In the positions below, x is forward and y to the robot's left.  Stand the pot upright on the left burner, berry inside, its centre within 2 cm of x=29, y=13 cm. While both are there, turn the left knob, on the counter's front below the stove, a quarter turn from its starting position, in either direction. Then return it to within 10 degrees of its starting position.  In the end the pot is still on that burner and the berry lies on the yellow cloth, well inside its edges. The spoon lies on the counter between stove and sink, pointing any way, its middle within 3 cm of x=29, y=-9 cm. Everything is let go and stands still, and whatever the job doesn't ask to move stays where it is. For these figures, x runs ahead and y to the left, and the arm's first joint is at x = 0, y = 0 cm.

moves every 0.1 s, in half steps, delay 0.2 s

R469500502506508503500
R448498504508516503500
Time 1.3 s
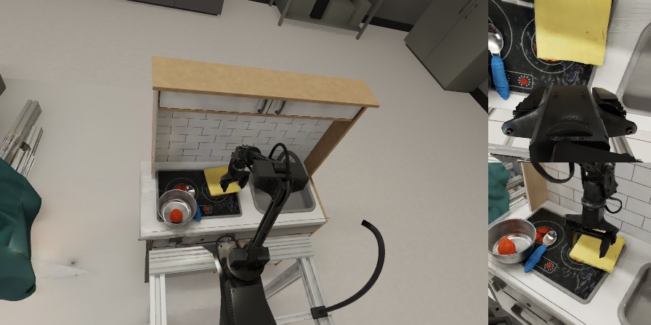C550 R548697375504600491408500460056

R432498505511514503500
R429500505510514502495
R428502503506514503495
R428502506506514503500
R456500506503508500500
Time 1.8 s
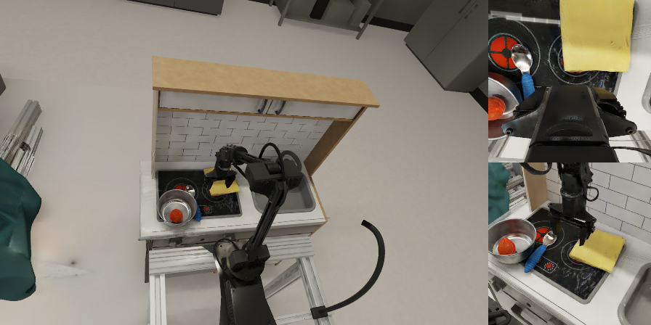C550 R534697375501600496404500473054

R456504506501508499500
R449510508501516499500
R449512505500512497500
R469506505500506497500
R487516504
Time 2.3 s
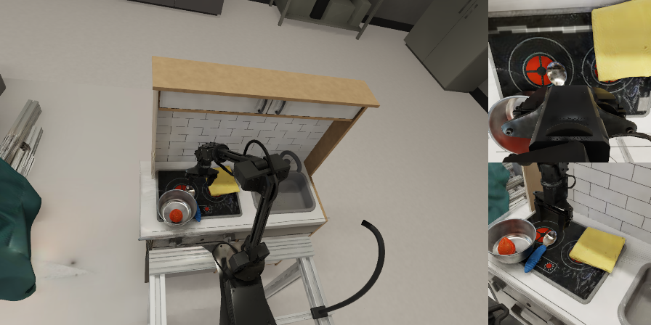C550 R520699376500600499401500485052

R499524504
R501526504
R501518504
R501516504
R501514504
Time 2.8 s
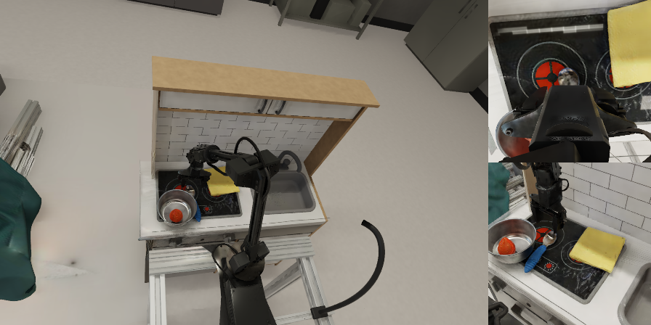C550 R516703376500600498401500487052

R503516503
R503514506
R504512504
R503506503
R503502503
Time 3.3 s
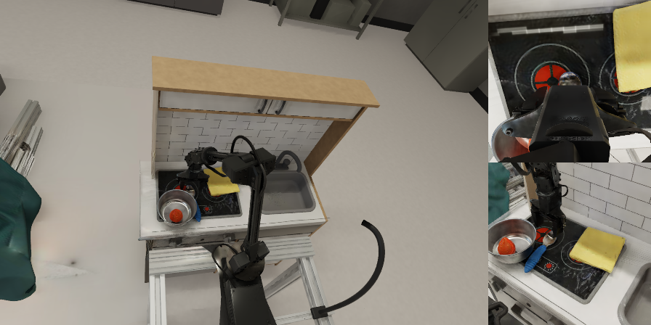C550 R515707376500600498401500487052

R504500504
R504500504
R504500504
R504500504
R503498503
R503500503
hold
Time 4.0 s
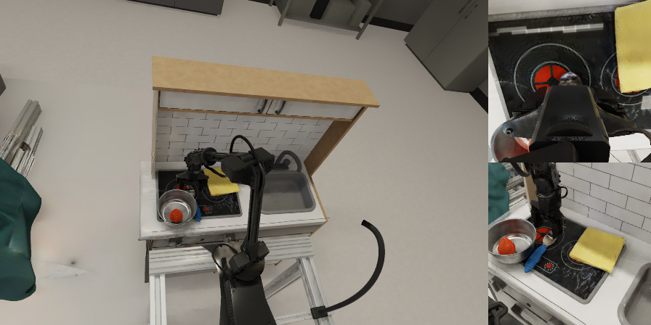C550 R515708376501600498401500487052

hold
R500524503
R501548501
R503546497
R503532497
R501514499499500501460
R501508499499500501460
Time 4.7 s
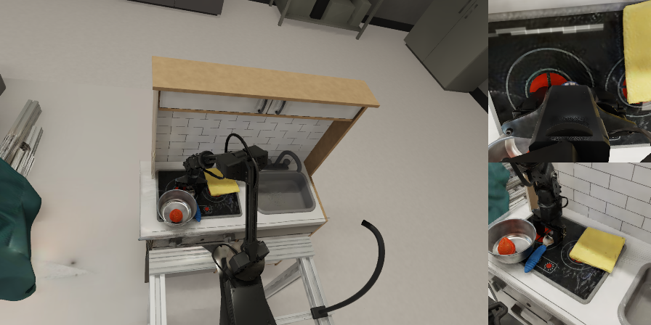C550 R515714377501600499401500487052

R501508496499500499463
R501506496500500500470
R501506496499498499470
R501508496499498499470
R521496502
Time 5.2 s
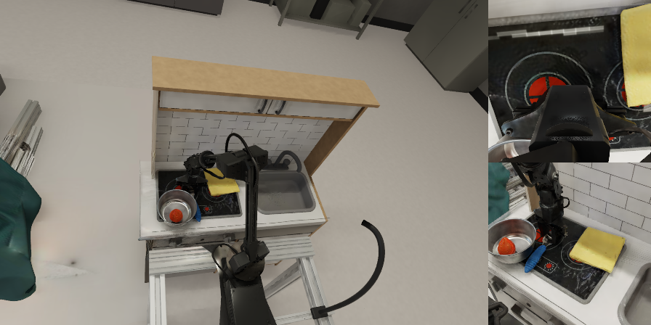C550 R515715378500600500401500488031

R538482510
R532456510
R528434509
R514452503
R506480500
R506494497
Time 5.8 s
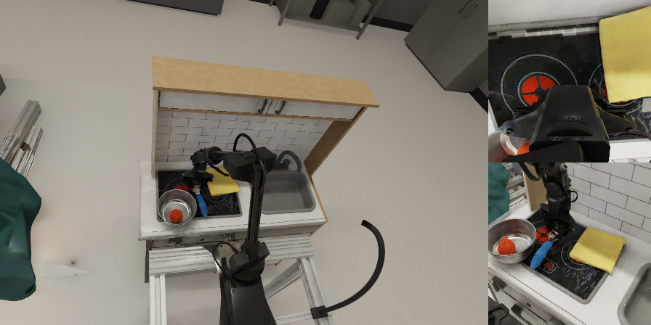C550 R519707380499600501401499488031

R507496496
R504494496
R506496494
R504496499
R506498497
hold
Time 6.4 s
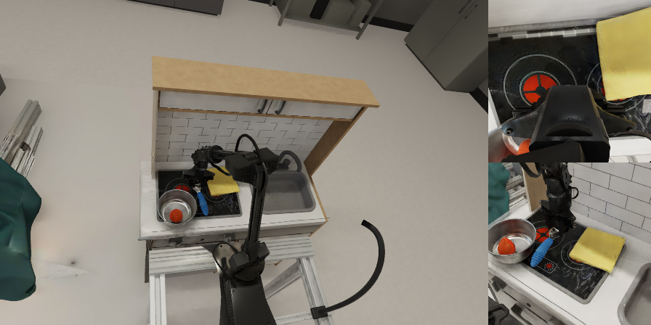C550 R519707380500600500401500488031

hold
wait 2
R527500513500504500490
R552500528500508500490
R567500535500512500490
R546500525501508501490
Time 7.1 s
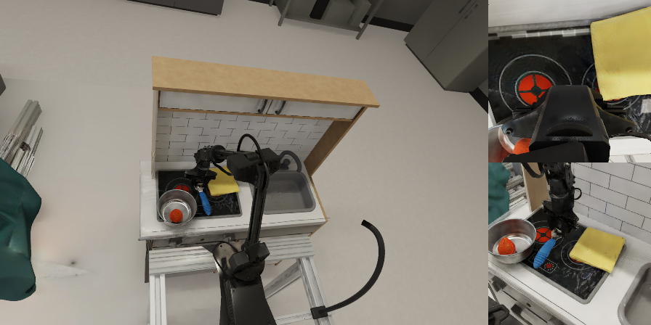C550 R523707381500600500401500488031

R544502525500508500490
R555502533500508500490
R566500542501510501490
R546502530501508501490
R545502529501508501490
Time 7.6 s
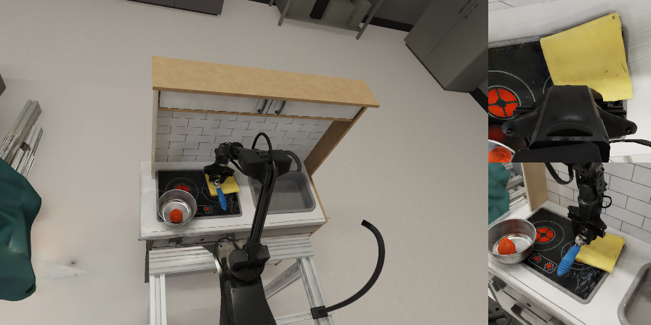C550 R539706388500600500400500495031

R555502533500508500490
R565502540503510500490
R545502529503508500490
R543506527500508500490
R549508533500506500490
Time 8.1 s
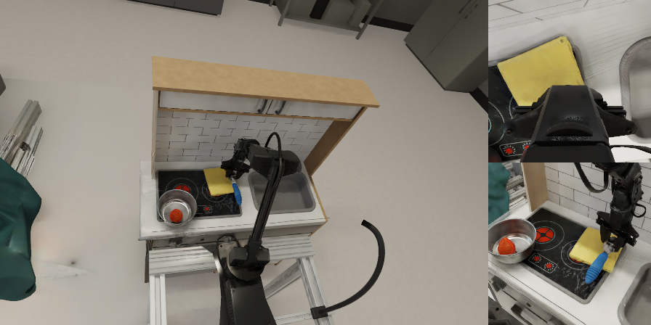C550 R550706394500600500400500500031

R552508533503508500490
R534506520503508500490
R514518512
R506526511
R504528510
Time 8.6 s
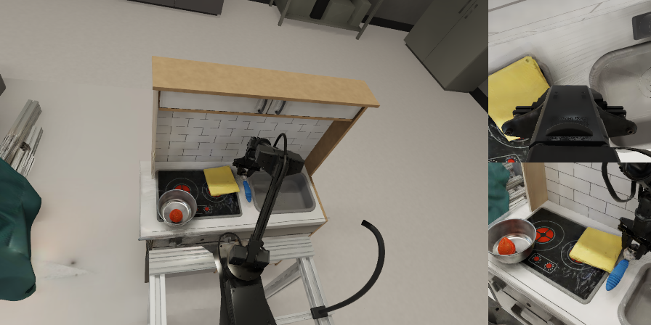C550 R560708399499600500400499506031

R504522510
R504518510
R504516513
R503516511
R501516510
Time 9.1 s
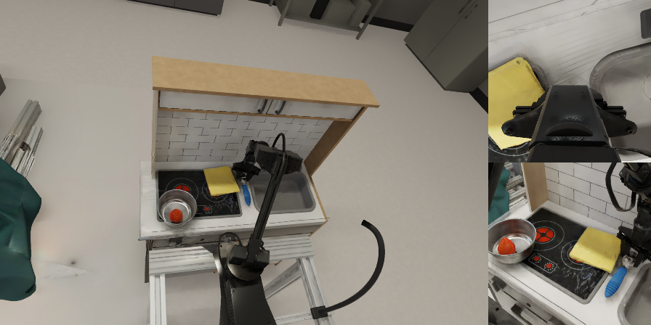C550 R561714399499600497400499505031

R501516510
R501512510503500500514
R500508508503500500509
R501506507501500499507
R501508504
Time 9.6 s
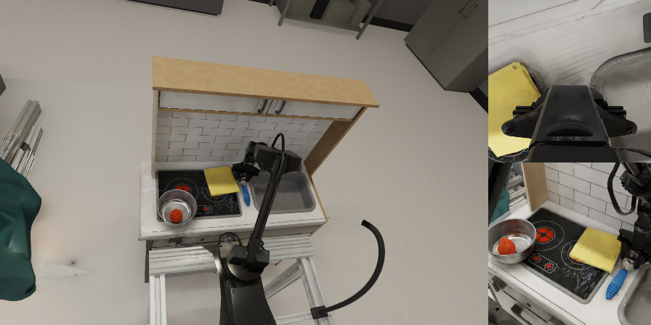C550 R561715400499600498400499505035

R501508504
R499508504
R500508503
R501504504
R501504501
R500504500
R500506500
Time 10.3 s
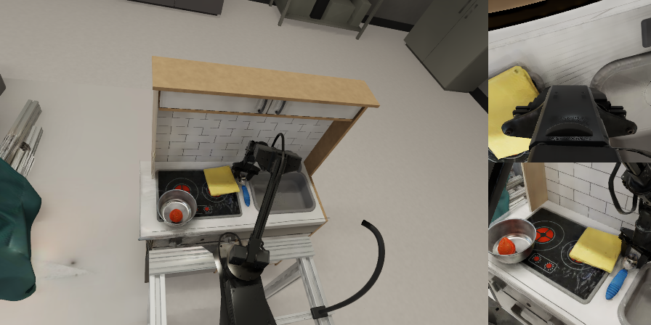C550 R561715401499600499400499505038

R500504500
hold
R499504499
hold
R500458500
R499410499
R466414471501486501500
R433432448507470502500
R413454422501464499494
R405460420501460499494
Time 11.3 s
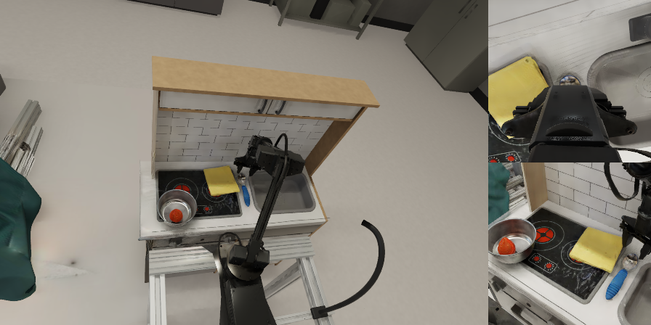C550 R559705398499600499400499502039

R405464422501460507493
R406470421498460513500
R405484417494462517495
R405488417493462521500
R415498424493466521495
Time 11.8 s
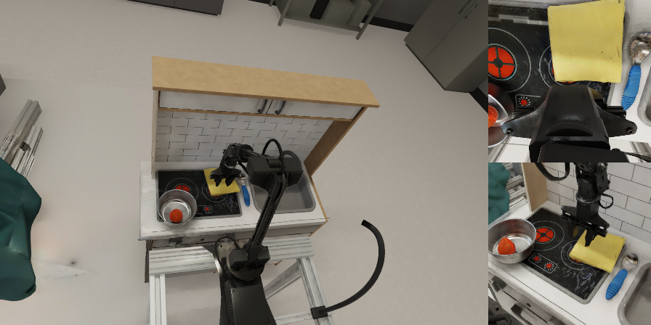C550 R537699378495600495405493469030

R425508431496470518500
R457506456496482510500
R486498480499492504500
R496494493
R499494493
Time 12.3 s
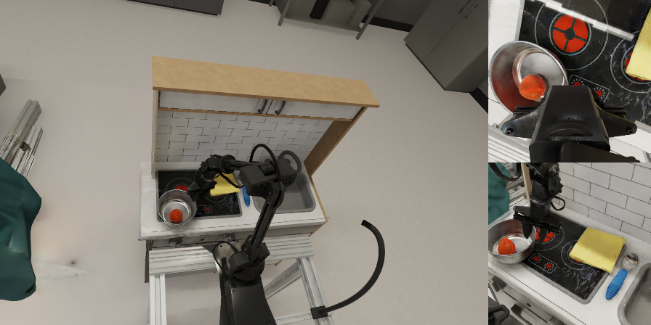C550 R520700364483598487416479449025

R499494493
R499494493
R499494496
hold
hold
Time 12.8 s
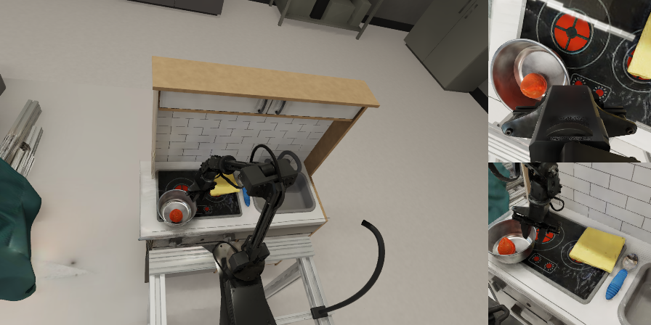C550 R520700363483598487417479449025

hold
hold
R496524496
R492546494
R493542493
R496534490
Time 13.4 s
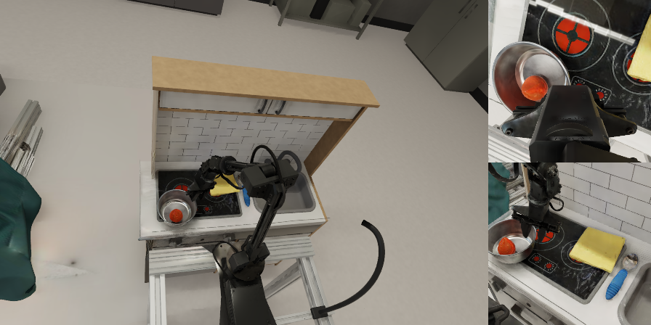C550 R519701363481598490417478449025

R496528496
R497520497499500499476
R499510496499498499476
R499504499500498497489
R500504497499500499494
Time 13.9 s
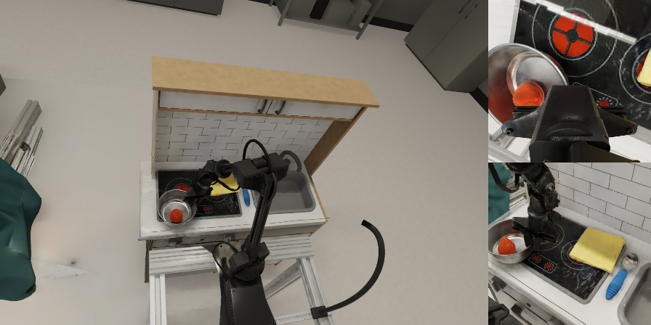C550 R518708362481598489417478449009

R499504499500498500494
R499504499500498497494
R499476499
R499450499
R500464503
R498482507
R500494506
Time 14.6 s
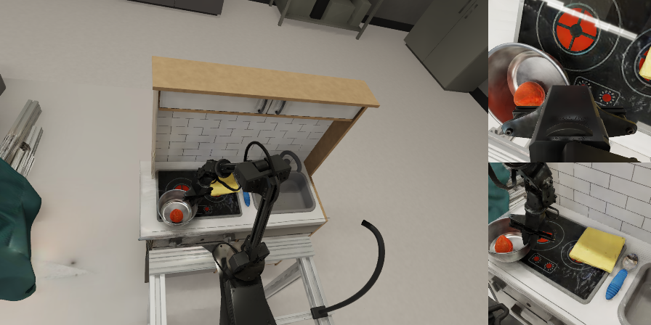C550 R518705361482598487417478449007

R500494506
R501494504
R501494504
R500496503
R500496503
R500498503
R499498504
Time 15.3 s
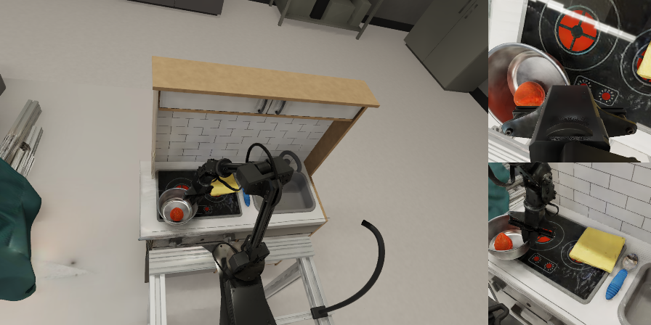C550 R518703361482598488417479449007

hold
R501500533
R502502559
R499500548
R506508544
R505506557
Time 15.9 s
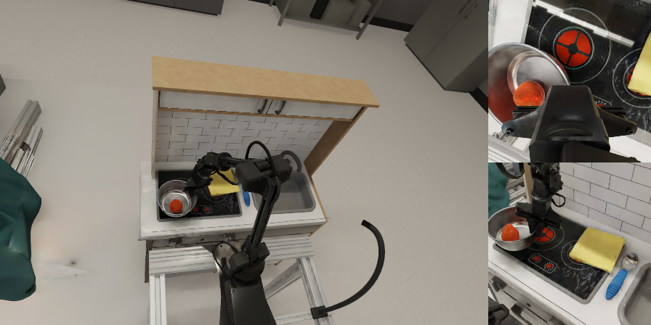C550 R517702368481598490417479449007

R504506547
R507508538
R505510537
R505508540
R507506527
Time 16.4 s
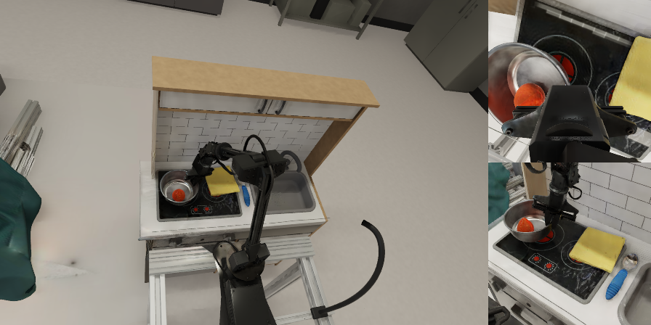C550 R517702379482598489417479449007

R504514516
R503520509
R503522506
R503520506
R503518509
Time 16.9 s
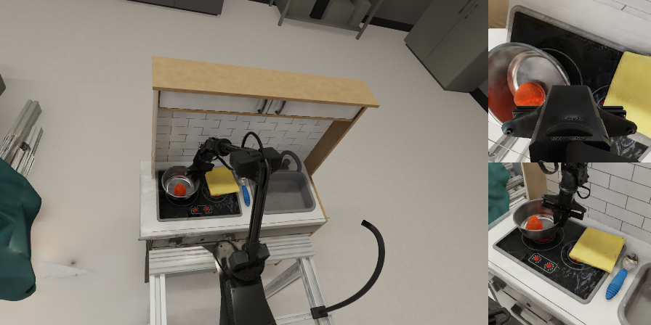C550 R518705383482598488417478449007

R503514506
R503512506
R503514506
R501512504501500501518
R503508503501502501518
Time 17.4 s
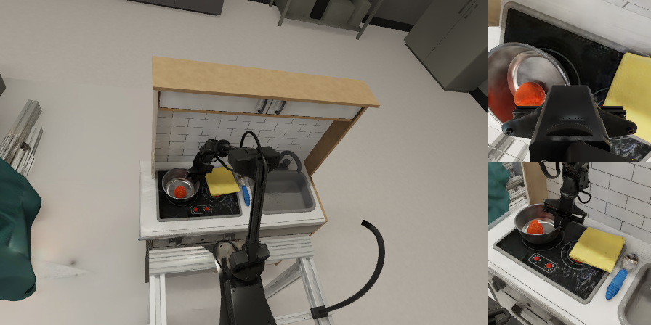C550 R518708383483598487417478448007

R501508501499502501513
R501506501
R503506503
R504508501
R501504501
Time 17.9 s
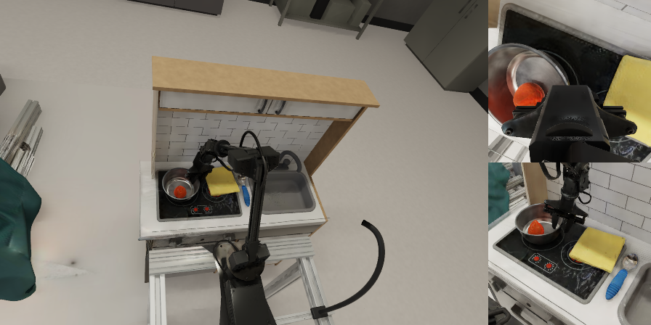C550 R518708384483598487417479448023

hold
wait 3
R504472504
R510442507
R515430507
R514422512
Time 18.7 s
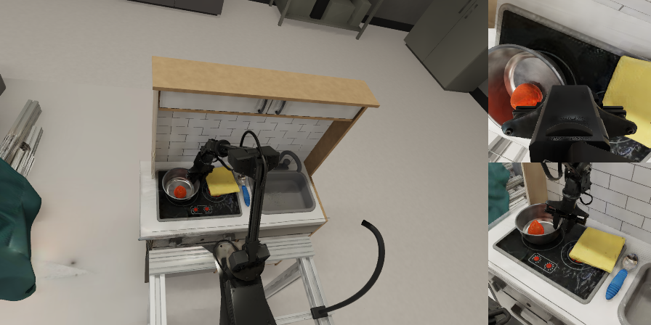C550 R519707384482598487417478448023

R507454476510452496500
R501486441517406495500
R498500421517394492500
R491504411516390490500
R491502414517390492495
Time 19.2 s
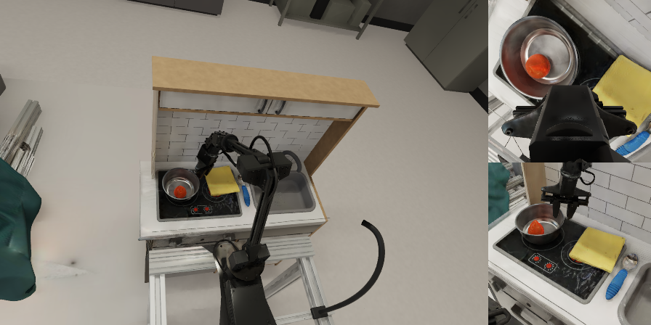C550 R521696378489599489453485413023

R494504416517390492495
R494508414507388493494
R493510412497388491500
R494514414489390491500
R496518412485390490500
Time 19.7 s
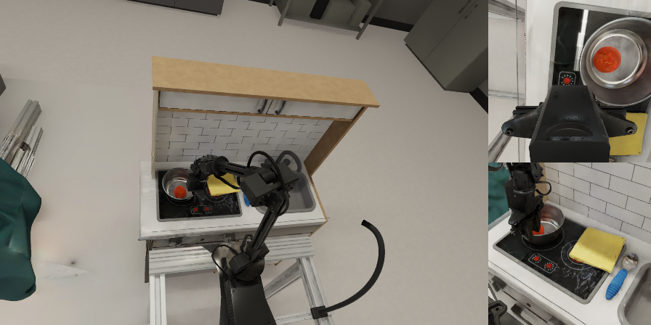C550 R520697360500600495541495409017

R498520412483392488500
R498518412482388487500
R501524421483398488494
R504532429485408487494
R508552456490448490500
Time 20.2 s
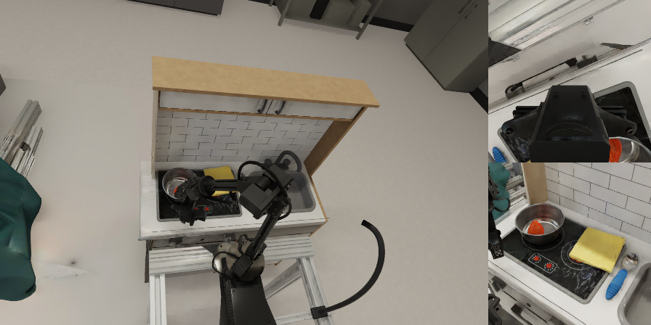C550 R517701341512599490598487486015

R509572480497484494500
R513548490497496494500
R517516489497496491500
R511502492
R509500494
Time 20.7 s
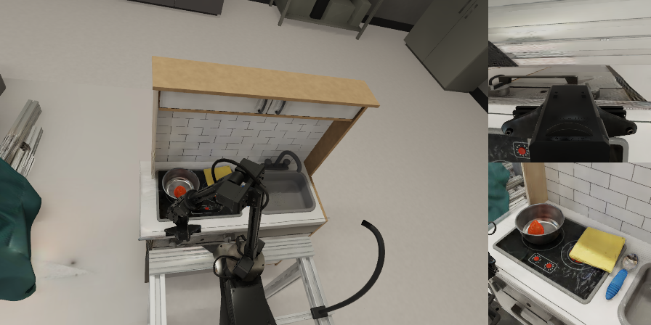C550 R517712334520597489597482517011

R509500494
R509500494
R507500496
R504500499
hold
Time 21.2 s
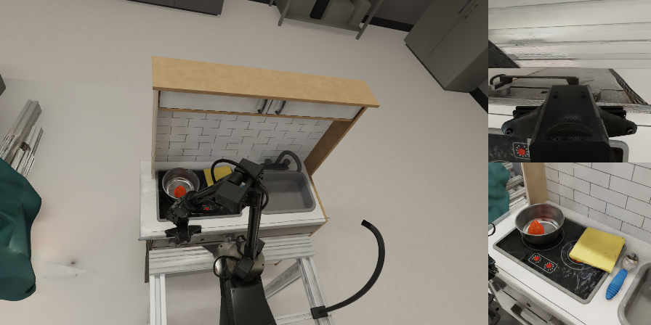C550 R517712333521597490597481518011

hold
hold
R500520500
R501540499501500501500
R503550500503500500500
R504552501504500499500
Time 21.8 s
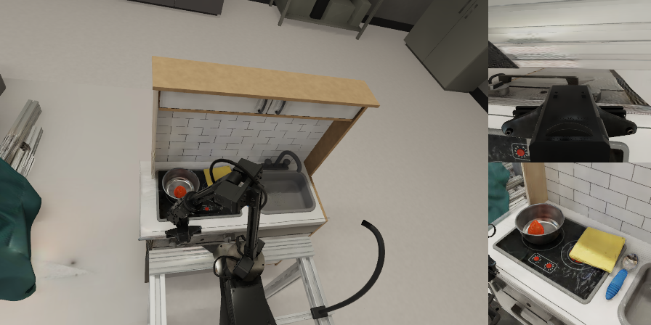C550 R517715334519598491597483519011

R500550506507500499500
R498548510508498500500
R497530506
R480512500
R466504500
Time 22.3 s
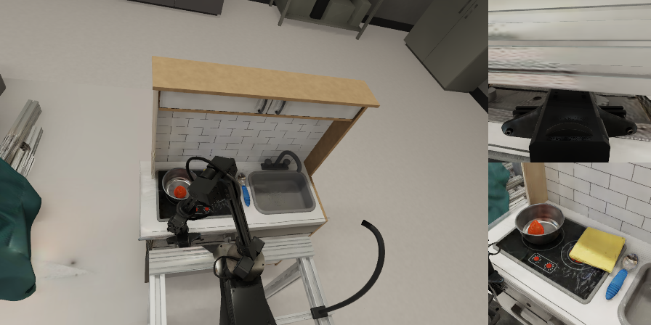C550 R519726334522598496596479520011

R466504502
R473504501
R472504500
R472504500
R470504501
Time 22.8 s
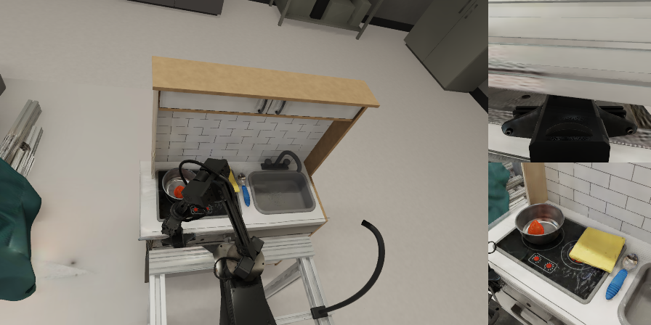C550 R515727334521598497595480523011

R479504501
R486508503
R487512504
R489514503
R491510503
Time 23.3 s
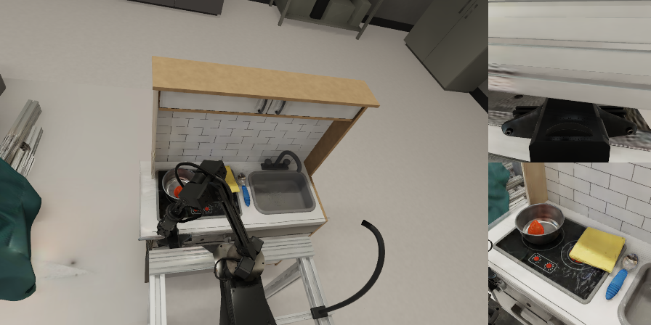C550 R512728333522598497595479523011

R493506504
R493504504
R493504504
R493504504
R493504504
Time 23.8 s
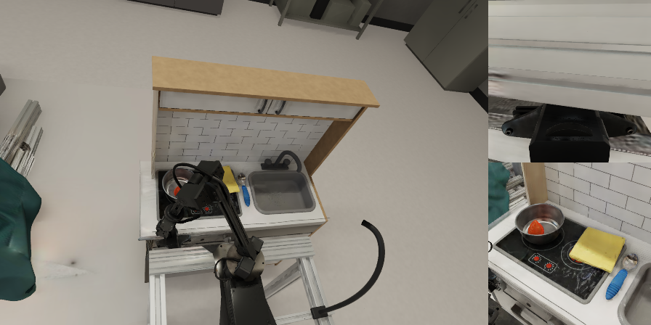C550 R512729333522598497595479523011

R493504504
R494504503
R487498501500502503523
R480496500500502503523
R482494498500500500513
R487494501500502500509
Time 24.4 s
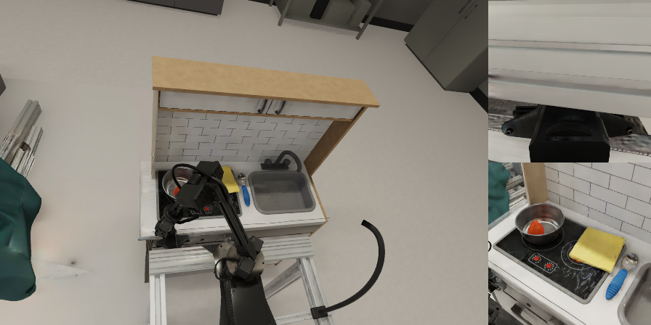C550 R511729333521598497595480522026

R489496503500502503508
R491496503501500504505
R491496503
R494496503
R497498503
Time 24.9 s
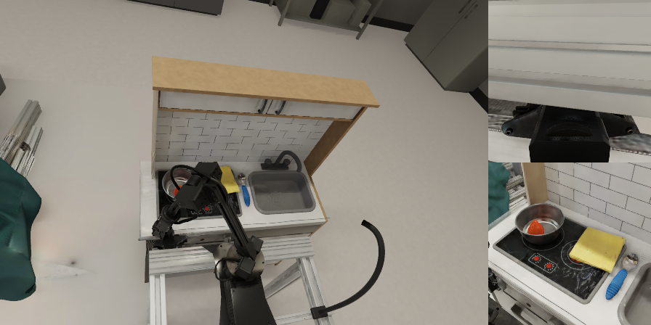C550 R509729333521598497595480522041

R496504501
R496510501
R496514501
R499516501
R496518499
R494518497
R501512499499500501489
R507504502499500504489
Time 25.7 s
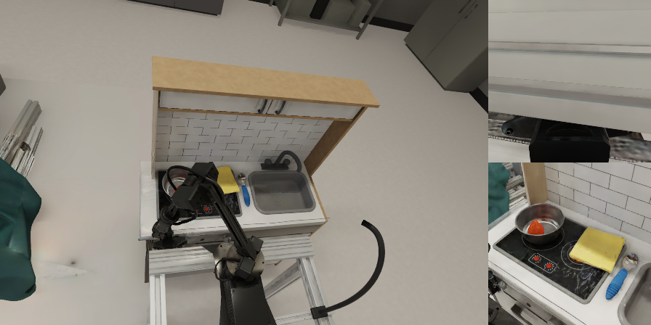C550 R510732332522597497595479521041

R508500503498502507482
R511500500497500506486
R513500502499502504482
R513498502500502506488
R506498500500502506487
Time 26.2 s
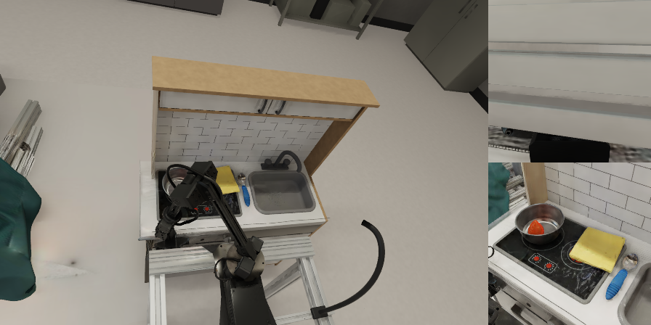C550 R512733333520598495596481521014

R503500500500502503492
R500500500500500503495
R500500500499500501495
R499500501500500503495
hold
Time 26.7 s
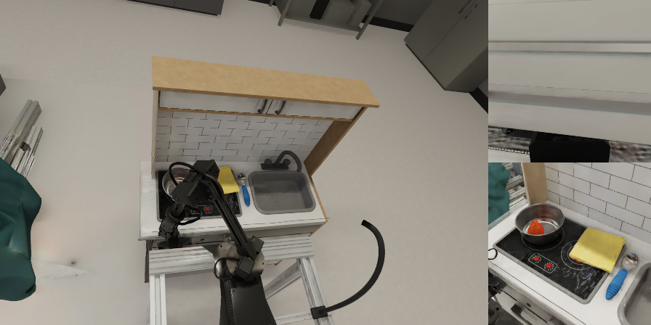C550 R513733333518598494596483520007

hold
hold
hold
R500500497499500499514
R500500494496500499506
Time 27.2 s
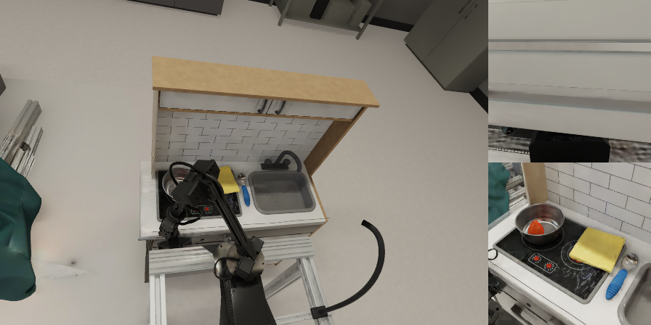C550 R513733333518598494597484520007

R500500497497500500518
R504500499499502499513
R504500499500502497508
hold
hold
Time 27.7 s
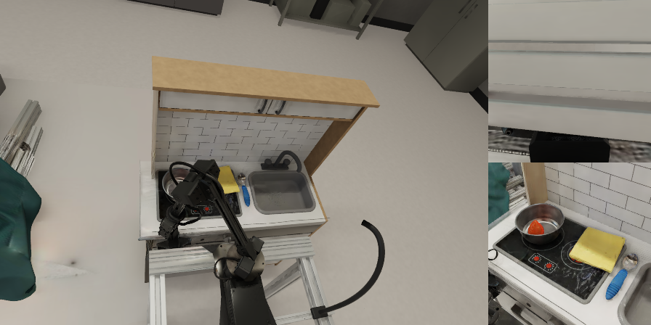C550 R512733332517598493597485521026

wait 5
R499484496496500499500
R497470494492500497500
R493448496496502501500
R490432498
R496416499501500504500
R500410500
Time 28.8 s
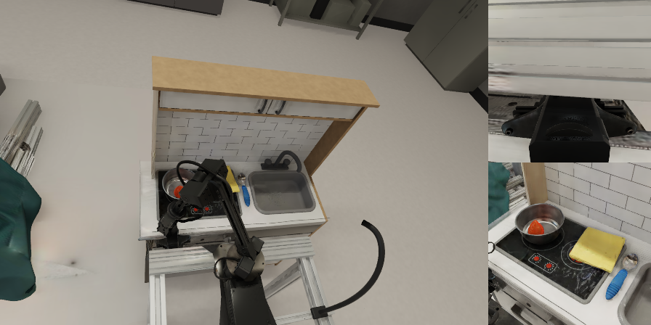C550 R511726332517598490597485521026

R499408501501500504500
R499408504
R498424544511498517508
R490440585519498531508
R494462606517502523512
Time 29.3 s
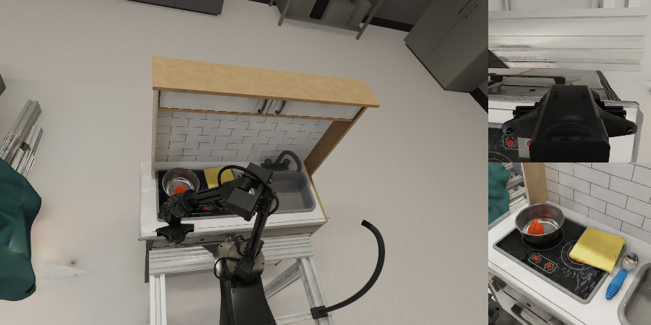C550 R510704332514599490597489521028

R494478614510504513508
R491490620506502506512
R497502620501504501509
R499516602500504500510
R500526586499504499506
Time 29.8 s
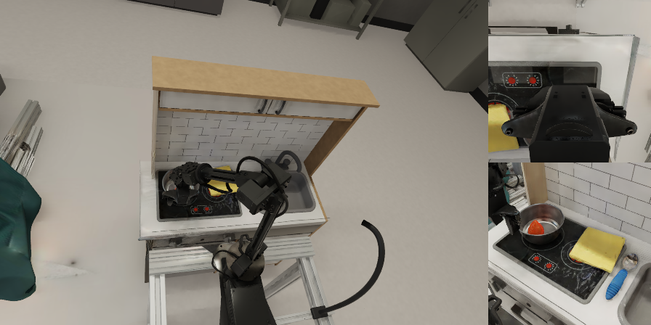C550 R507696358498600500598502521046

R501518547
R503508517
hold
hold
hold
